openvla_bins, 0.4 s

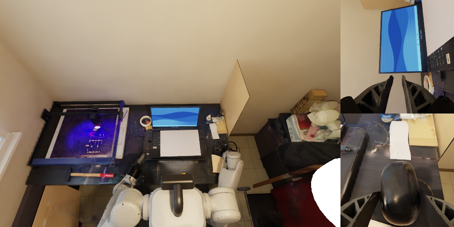R 367 251 1315, -4 -12 99, 100 -6 4, 58. L -165 266 1169, 43 -76 49, -1 54 84, 18. Camera 1292, 0 -55 -84

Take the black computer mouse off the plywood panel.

128 128 153 128 128 128 52 128 128 128 128 128 128 56
